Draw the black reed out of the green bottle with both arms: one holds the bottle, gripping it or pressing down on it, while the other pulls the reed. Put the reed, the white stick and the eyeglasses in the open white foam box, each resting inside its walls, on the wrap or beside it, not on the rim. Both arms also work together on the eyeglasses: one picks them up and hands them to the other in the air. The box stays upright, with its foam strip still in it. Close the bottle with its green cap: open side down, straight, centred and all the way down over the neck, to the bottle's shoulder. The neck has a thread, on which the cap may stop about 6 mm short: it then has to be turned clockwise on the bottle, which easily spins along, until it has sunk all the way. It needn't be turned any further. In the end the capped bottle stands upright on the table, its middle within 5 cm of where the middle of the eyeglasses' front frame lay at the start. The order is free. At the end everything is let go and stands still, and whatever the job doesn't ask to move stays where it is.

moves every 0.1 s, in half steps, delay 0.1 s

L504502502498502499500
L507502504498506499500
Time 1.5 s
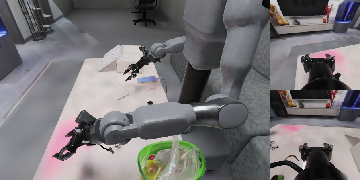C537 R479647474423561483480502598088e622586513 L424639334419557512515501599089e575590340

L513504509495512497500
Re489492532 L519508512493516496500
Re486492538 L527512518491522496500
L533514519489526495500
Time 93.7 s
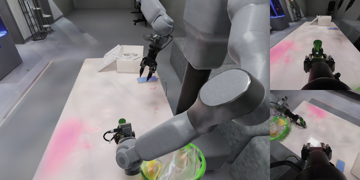C537 R511623434468592478441499581058e507521530 L485668375482562577597500523058e559554311

L493510496
L495508497
L494508499
L494502499
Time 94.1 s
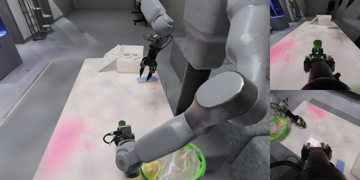C537 R511623434468592478441499581058e507521530 L484670374482562577597500523058e558556312

L496500498
hold
hold
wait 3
L498502499500502500530
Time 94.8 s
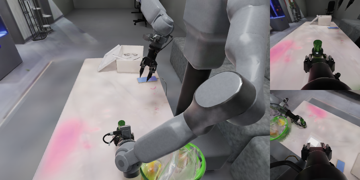C537 R511623434468592478441499581058e507521530 L484670375482561577597501523058e557556313

L498502499500502500530
L498500499500500500526
L499498502500500500509
hold
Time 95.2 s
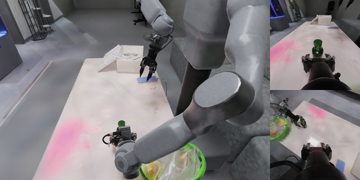C537 R511623434468592478441499581058e507521530 L483671374482561577597501523086e557557313

hold
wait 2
L502494492
L503488486
L506476470
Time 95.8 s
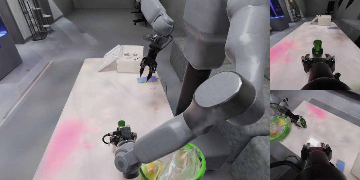C537 R511623434468592478441499581058e507521530 L484670373482561577598501522087e557556312

L508464461
L506450452
L507440450
L505440458
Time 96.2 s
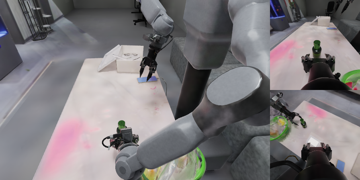C537 R511623434468592478441499581058e507521530 L486662365482562577597500522087e561550308

L503446466
L502460479e527486486
L501472485e522494491
L502488496
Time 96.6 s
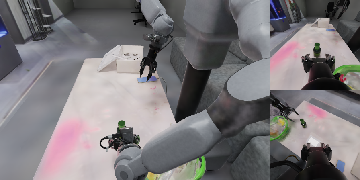C537 R511623434468592478441499581058e507521530 L486653358482562577597501522087e566545304

hold
hold
hold
hold
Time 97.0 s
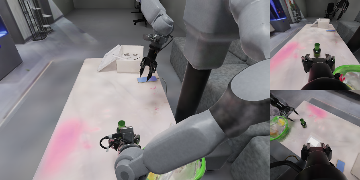C537 R511623434468592478441499581058e507521530 L487652358482561577597501522087e567545304

hold
hold
hold
hold
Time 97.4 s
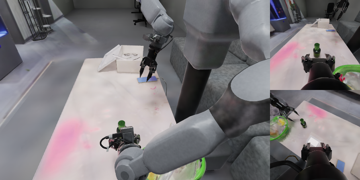C537 R511623434468592478441499581058e507521530 L487652358482561577597501522087e567545304

hold
hold
hold
hold
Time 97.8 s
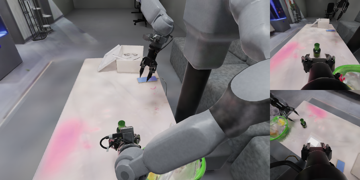C537 R511623434468592478441499581058e507521530 L487652358482561577597501522087e567545304

hold
hold
hold
hold
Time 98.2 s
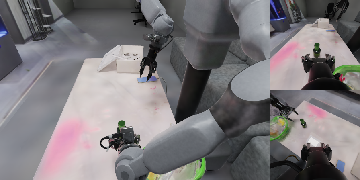C537 R511623434468592478441499581058e507521530 L487652358482561577597501522087e567545304

done
